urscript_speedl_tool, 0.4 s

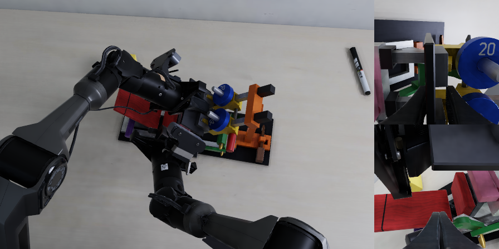R -55 842 355, -12 47 87, 75 62 -23, 0. L 28 807 400, 75 66 -5, 65 -75 -9, 20. Camera 951, 0 91 41, 100 0 0

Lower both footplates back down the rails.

speedl(in_tool([0.000, 0.000, 0.000, 0.00, 0.00, 0.00]), a=5) # right
rq_move(255) # right
speedl(in_tool([-0.001, 0.022, 0.003, 0.02, 0.00, 0.01]), a=5) # left
rq_move(207) # left
